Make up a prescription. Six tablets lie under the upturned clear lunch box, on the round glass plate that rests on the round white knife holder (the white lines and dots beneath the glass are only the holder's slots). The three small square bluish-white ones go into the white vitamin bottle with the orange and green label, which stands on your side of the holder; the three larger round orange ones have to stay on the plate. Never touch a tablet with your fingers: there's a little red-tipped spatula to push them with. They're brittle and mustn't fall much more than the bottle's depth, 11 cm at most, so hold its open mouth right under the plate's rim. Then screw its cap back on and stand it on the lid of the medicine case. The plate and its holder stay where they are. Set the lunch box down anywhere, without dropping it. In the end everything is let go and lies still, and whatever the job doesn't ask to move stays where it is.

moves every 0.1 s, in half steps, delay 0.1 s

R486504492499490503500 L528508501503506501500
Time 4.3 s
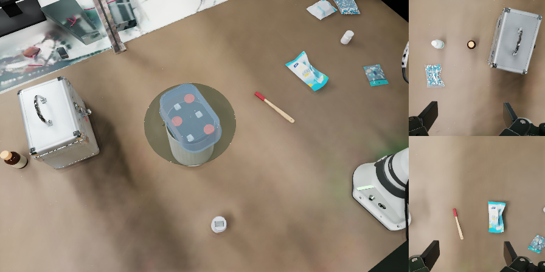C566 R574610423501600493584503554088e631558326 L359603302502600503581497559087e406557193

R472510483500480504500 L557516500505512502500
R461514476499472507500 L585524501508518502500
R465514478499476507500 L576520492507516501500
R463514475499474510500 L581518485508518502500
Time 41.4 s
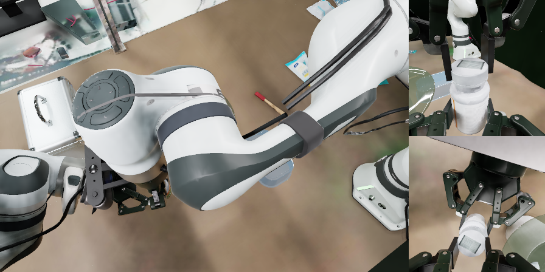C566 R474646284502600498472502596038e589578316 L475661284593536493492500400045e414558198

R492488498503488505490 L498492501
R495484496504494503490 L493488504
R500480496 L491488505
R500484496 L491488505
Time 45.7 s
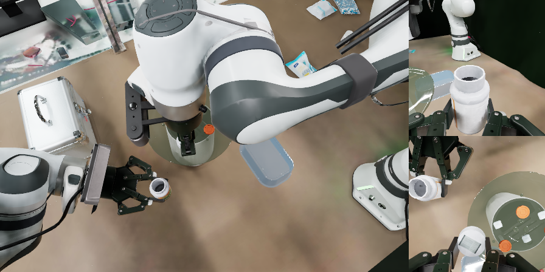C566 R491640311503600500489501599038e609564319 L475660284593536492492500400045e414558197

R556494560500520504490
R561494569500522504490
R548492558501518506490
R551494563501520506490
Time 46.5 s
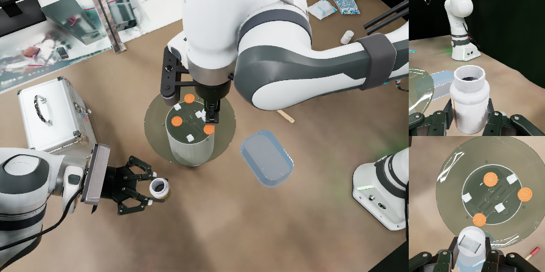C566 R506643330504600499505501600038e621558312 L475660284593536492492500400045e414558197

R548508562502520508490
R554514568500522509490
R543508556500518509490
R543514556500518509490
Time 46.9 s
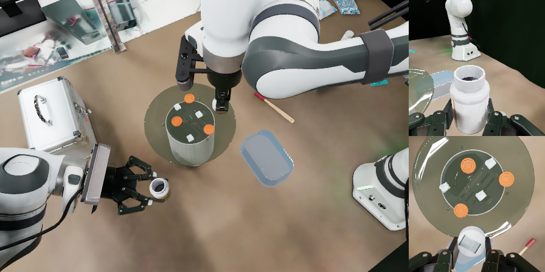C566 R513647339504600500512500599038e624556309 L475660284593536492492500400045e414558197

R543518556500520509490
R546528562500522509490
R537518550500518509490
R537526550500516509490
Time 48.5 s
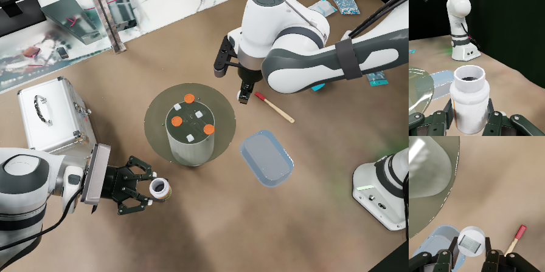C566 R533679362503600499533500595038e626557314 L475660284593536492492500400045e414558197

R512566546501516506490
R514574550503518505490
R510558543503516505490
R512562542500516504490
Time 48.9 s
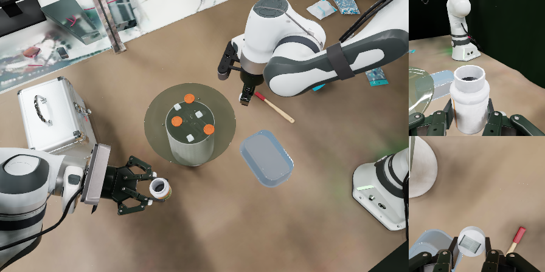C566 R536690366502600499536500593038e624559322 L475660284593536492492500400045e414558197

R513566543500516504490
R516574550503516505490
R512560542503516505490
R510566538503516505490
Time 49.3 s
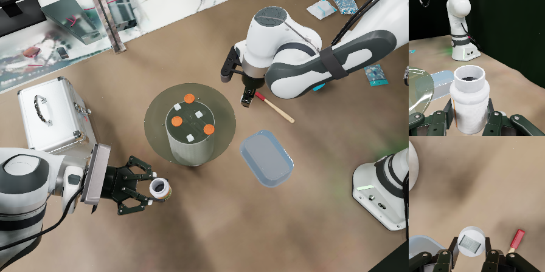C566 R539700371502600499539501592038e622562329 L475660284593536492492500400045e414558197

R509572536502514503490
R507568533502514503490
R503572526502512503490
R496574521502510503490
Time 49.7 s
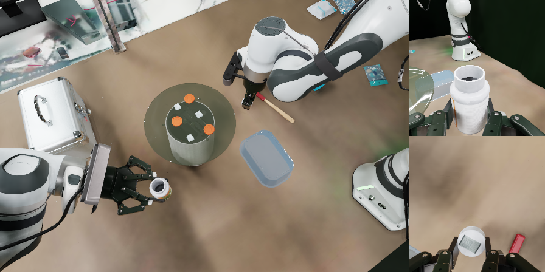C566 R541710374502600498542501591038e619566337 L475660284593536492492500400045e414558197

R492560518503510505490
R489546517503510505490
R488524520504510503490
R489508525504508503490
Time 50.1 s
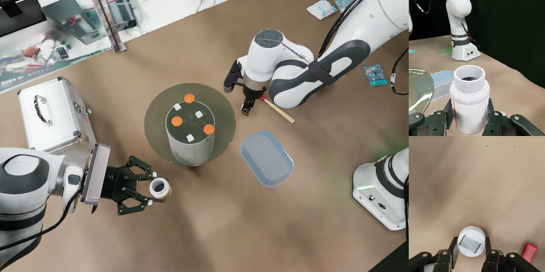C566 R542719373501600497542502591038e617570342 L475660284593536492492500400045e414558197

R489498525506508503520
R489496525506508503520
R489496525506508503520
R490496524505508504514
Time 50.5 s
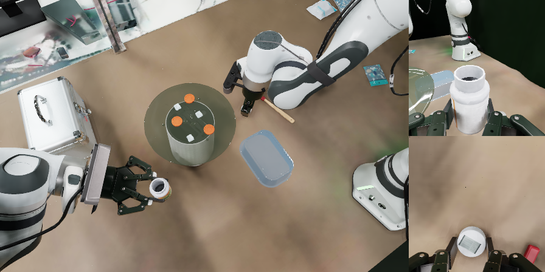C566 R541719373501600498542501591055e616570342 L475660284593536492492500400045e414558197

R493498524504508503500
R493498524504510503500
R495498524504510503500
R495498524504508503500
R494498522504508503500
R494498522504508503500
R494498522504508503500
R494498522504508503500
R500466521504508503500
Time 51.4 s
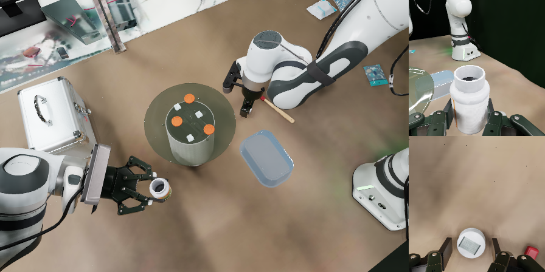C566 R541719374501600498543501590058e616570342 L475661284593536492492500400045e414558198

R505434518504508503500
R529410511503512501500
R554392502500516500500
R588410494501520497490
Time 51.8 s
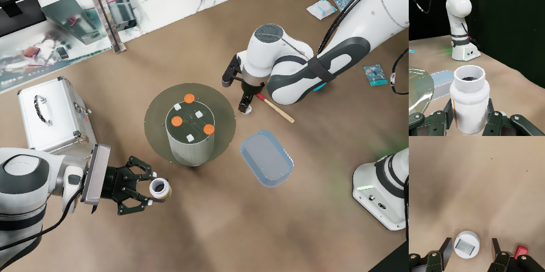C566 R540712377499600499547501588058e619567338 L475661284593536492492500400045e414558198

R612434488501526497490
R614460483501524497491
R616478482501526497493
R612486484502530499493
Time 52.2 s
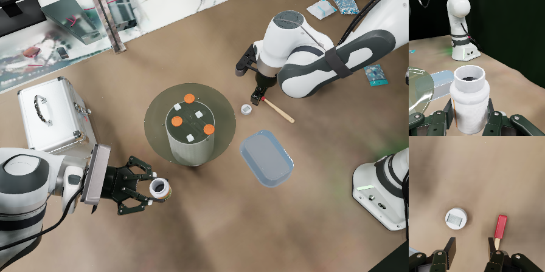C566 R553705377501600499558501582048e625561329 L475661284593536492492500400045e414558198

R598488487501528502493
R581506489504524503500
R563518495504518503500
R550528495504514503500
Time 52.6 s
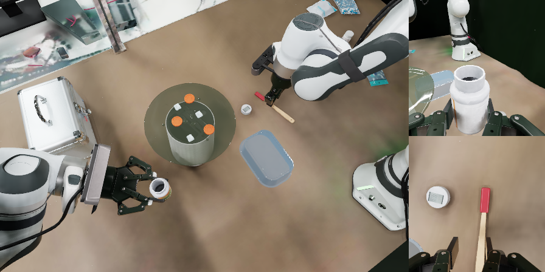C566 R564707375501600499566500575041e628558324 L475661284593536492492500400045e414558198

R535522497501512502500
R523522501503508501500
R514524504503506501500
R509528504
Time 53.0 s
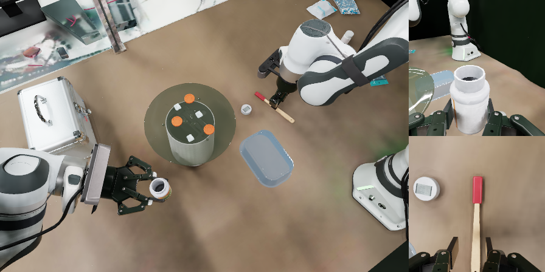C566 R568710375501600499569500573041e628559325 L475660284593536492492500400045e414558198

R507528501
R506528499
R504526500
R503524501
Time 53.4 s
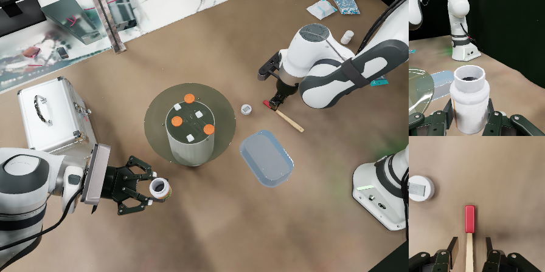C566 R569714375501600499569500572041e627560329 L475660284593536492492500400045e414558198

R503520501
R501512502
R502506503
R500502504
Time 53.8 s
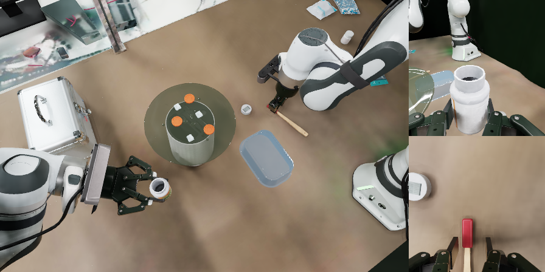C566 R569716374501600499569500572041e627561331 L475660284593536492492500400045e414558198

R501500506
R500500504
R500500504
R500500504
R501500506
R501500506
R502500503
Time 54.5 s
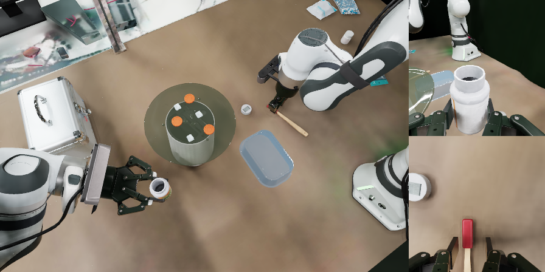C566 R569716374500600499569500572041e627561331 L475660284593536492492500400045e414558198

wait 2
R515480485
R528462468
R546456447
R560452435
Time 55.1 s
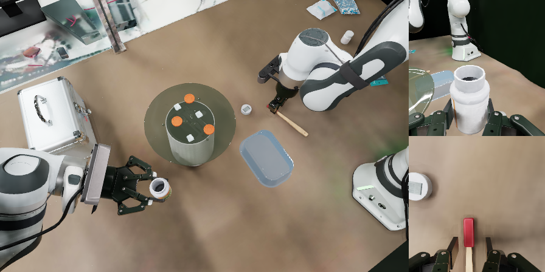C566 R569715372499600498570502571041e627560328 L475660284593536492492500400045e414558198

R562458447
R563470453505500497500
R557482459
R551490460
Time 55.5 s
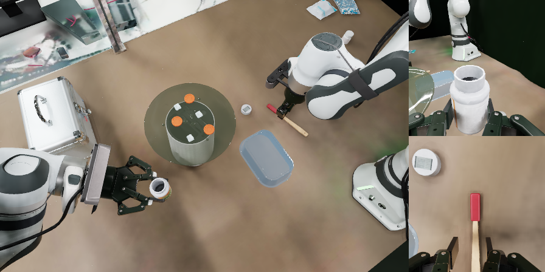C566 R575712365500600498571501571041e629557318 L475660284593536492492500400045e414558198

R539494467
R529500477
R520504487
R516508491
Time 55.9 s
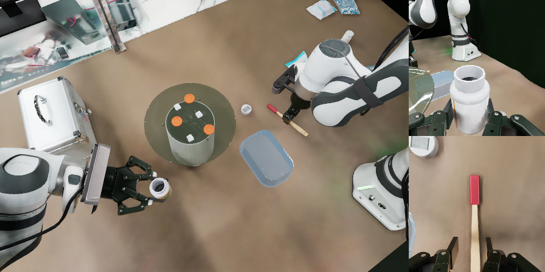C566 R579713361500600498571501571041e630556315 L475660284593536492492500400045e414558198

R513510495
R511514496
R510520497
R510520497
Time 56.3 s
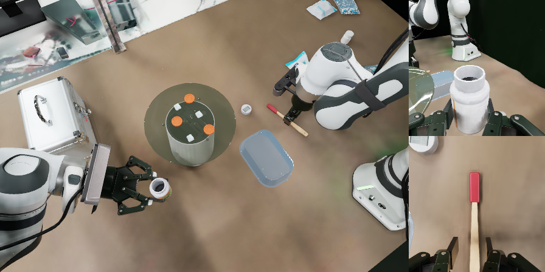C566 R579714360500600500570500572041e630556315 L475660284593536492492500400045e414558198

R510516497
R511512499
R509506500
R508504502
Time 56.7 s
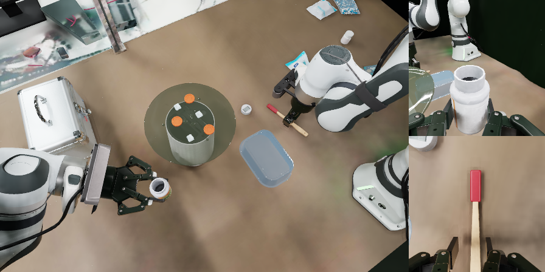C566 R580716360500600499570500572041e629557318 L475660284593536492492500400045e414558198

R508502502
R508502502
R508502502
R508502502
R508502502
R508502502
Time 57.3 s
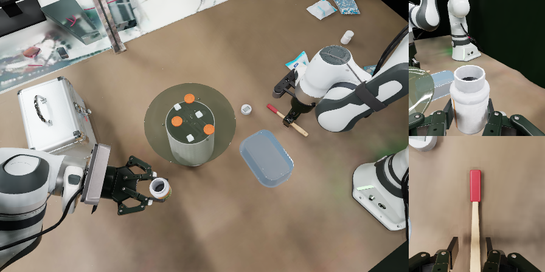C566 R580716360500600499570500571041e629557318 L475660284593536492492500400045e414558198

R507502501
R505502497
R503502496
R503502496
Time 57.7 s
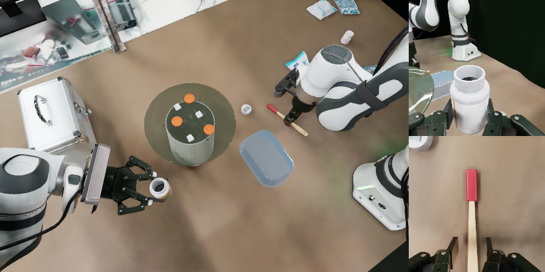C566 R581716360500600499571500571041e629557318 L475660284593536492492500400045e414558198

R501500497
hold
hold
hold
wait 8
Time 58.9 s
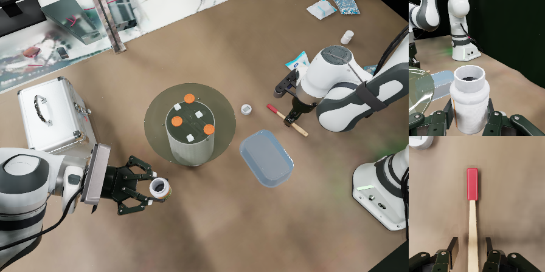C566 R581716360500600499570500571041e629557318 L475660284593536492492500400045e414558198

R500506500500500500495
R500512500500500500495
R500514500500500500495
R500518500
R501522502
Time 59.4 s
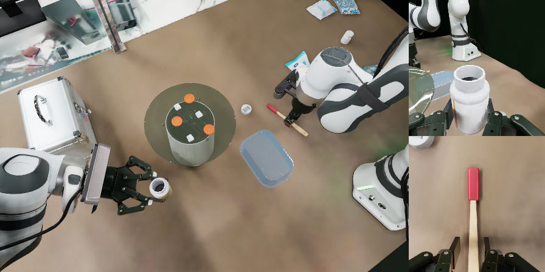C566 R580717360500600500570500572036e629557320 L475660284593536492492500400045e414558198

R502520503
R500520504
R497518504
R496514505
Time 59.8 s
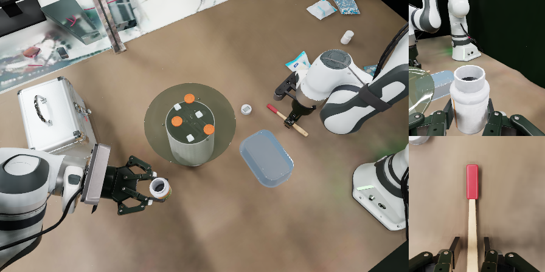C566 R581720360500600500570500571036e629558322 L475660284593536492492500400045e414558198

R493510504
R500500500
R500500500500500500500
hold
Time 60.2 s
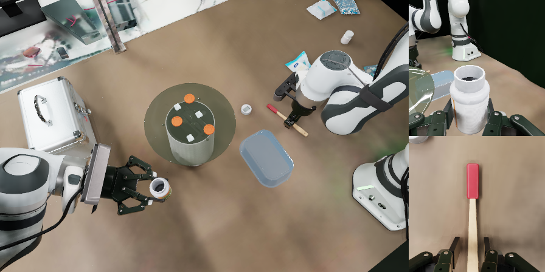C566 R581720359500600500570500571036e629558323 L475660284593536492492500400045e414558198

hold
R500498500500500500489
R500498500500500500489
R501498502500500500464
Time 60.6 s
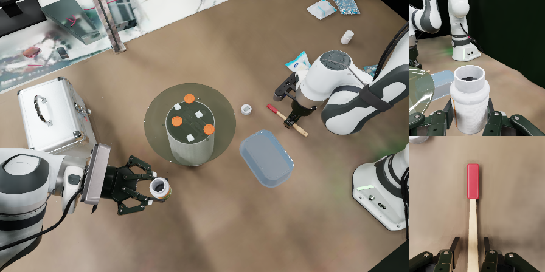C566 R581719360500600500570500571025e629558323 L475660284593536492492500400045e414558198

R502500499500500500475
R502500499500500500476
R501500497499500498486
R501500497499500498486
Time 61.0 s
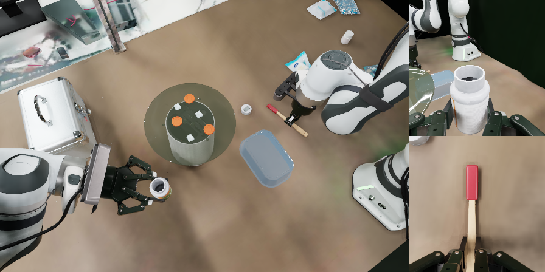C566 R581719360500600500570500571013e629558322 L475660284593536492492500400045e414558198

R501500497499500498486
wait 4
R502480499
R502458499
R504438500
R508420510503496498490
R510430515508496498490
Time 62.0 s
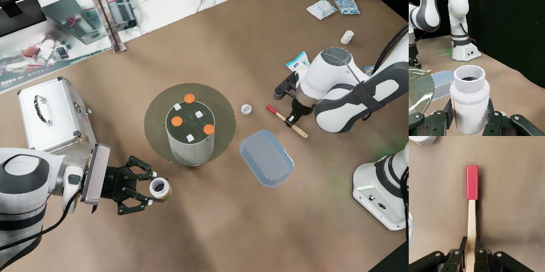C566 R580715358499600496571503570013e629556316 L475660284593536492492500400045e414558198

R508448514508496498490
R507468508506498499490
R507484501
R507490501
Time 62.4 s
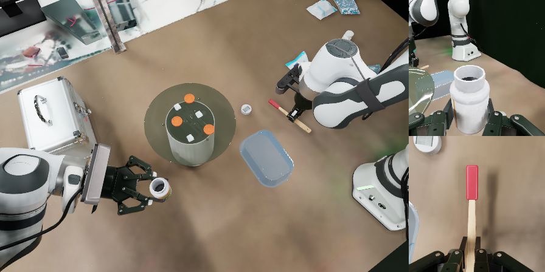C566 R580710359500600499571501571013e631555307 L475660284593536492492500400045e414558198

R505490502
R504490503
R504490503
R504490503
R504490503
R502490503
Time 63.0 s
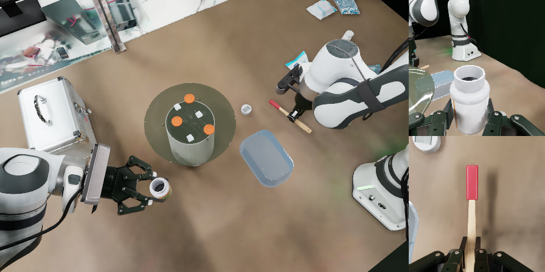C566 R581710359500600499571501571013e631555307 L475660284593536492492500400045e414558198

R502490503
R504490503
R503490501
R503492501
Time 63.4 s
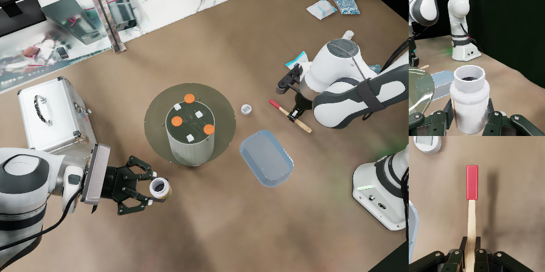C566 R581710359500600499570501571013e631555307 L475660284593536492492500400045e414558198

R503492501
R504492503
R504492503
R490470490 L496520509500490500490
R475446480 L491538521500480500490
R459424472502500499490 L489556529500472500490
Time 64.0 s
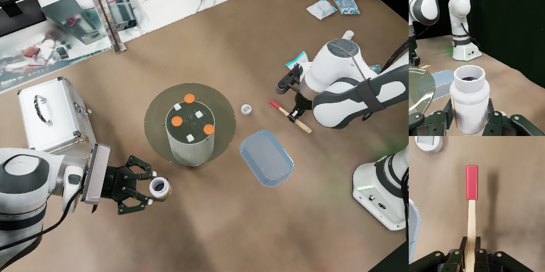C566 R580709357500600498571502571013e632555303 L475662286593536495495500400045e414559198

R463430484 L491550517500478500490
R461424483503502498490 L491552512500480500490
R461424478 L491552517500478500490
R453420473501506497490 L489556522501474502490
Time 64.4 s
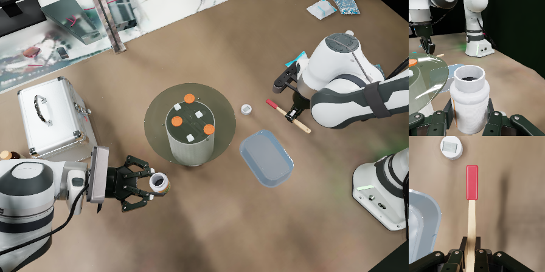C566 R575700354501600498569501572013e635555294 L473668290593536505505499400045e413560201

R462436480 L493544513501480502490
R459434479502506499490 L494544510501484502490
R457430476500506500490 L496542514501484502490
R450422471499508498490 L495548519501484502490
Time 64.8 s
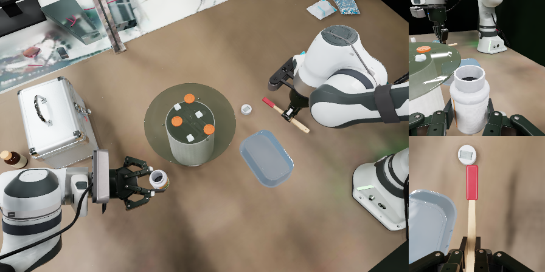C566 R569690349502600498570500572013e639556285 L471676295592536515516500401045e413562205

R459436479500506500490 L497538511501488502490
R456434479500506500490 L498538513500492500490
R456432474500508500490 L498536517
R450424471499508498490 L496538525501494502490
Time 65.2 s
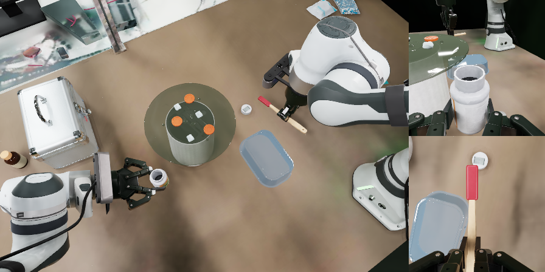C566 R563681345503600497570500571013e642557280 L471681296591536519521499402045e412564209

R458438478500508500490 L497530524
R455436477500508500490 L497530527
R453436473499508498490 L498532529
R446428468499508498490 L497536531
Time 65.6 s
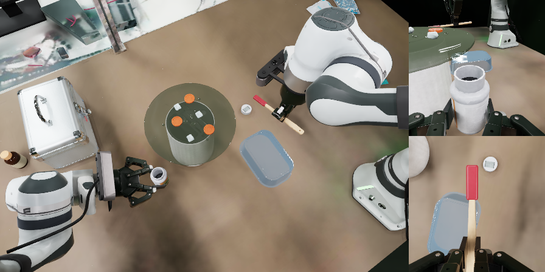C566 R557672340503600496571500570013e643557278 L470686300591536520522499402045e411566214

R453442478499508498490 L497530524
R450444475499508498490 L498522517
R447444475499508498490 L499512510
R439440468498508497490 L497504506
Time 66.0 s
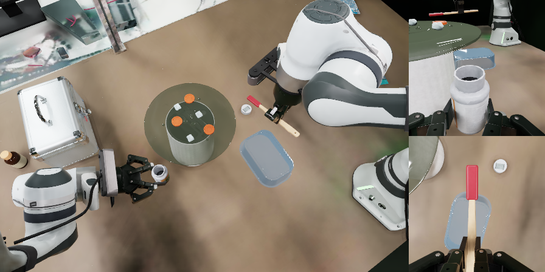C566 R550665335504600495572500569013e643557277 L470689302591536520522499402045e410569217

R449452478499508498490 L497500504
R443458475498508497490 L497500504
R435462474495508496490
R424462467494508494490
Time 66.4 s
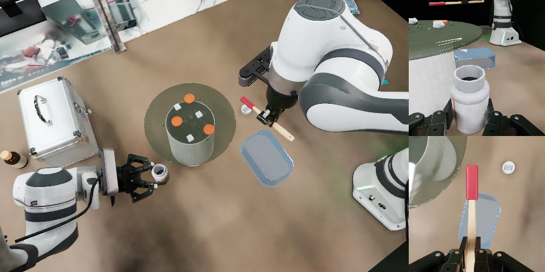C566 R543658328504600496574500568013e642557277 L470689303591536520522499402045e410569218

R436472480495508496490
R431478483494508494490
R429484482496508493490
R418484477496510493490
